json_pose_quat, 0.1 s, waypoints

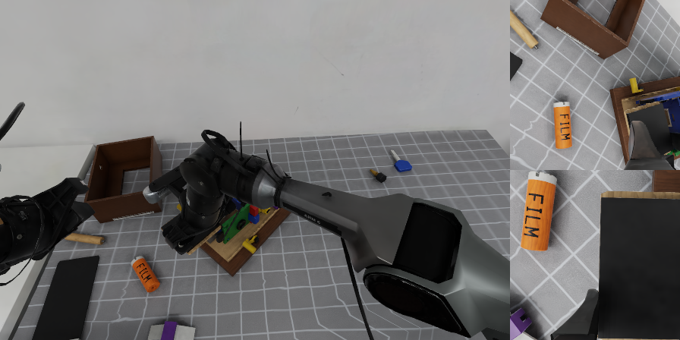R 286 163 107, 7 26 -96, 75 -65 -12, 84. L 224 298 263, 64 -5 -77, 49 -74 46, 23. Camera 11 38 597, 66 2 -75, 0 -100 -3
{"right": {"position": [0.286, 0.163, 0.107], "rotation": [0.105, -0.904, -0.404, -0.089], "gripper": 0.084}, "left": {"position": [0.224, 0.298, 0.263], "rotation": [0.143, 0.880, 0.330, 0.309], "gripper": 0.023}}

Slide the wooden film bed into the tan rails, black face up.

{"right": {"position": [0.291, 0.158, 0.106], "rotation": [0.105, -0.905, -0.401, -0.091], "gripper": 0.043}, "left": {"rotation": [0.142, 0.879, 0.330, 0.312], "gripper": 0.022}}
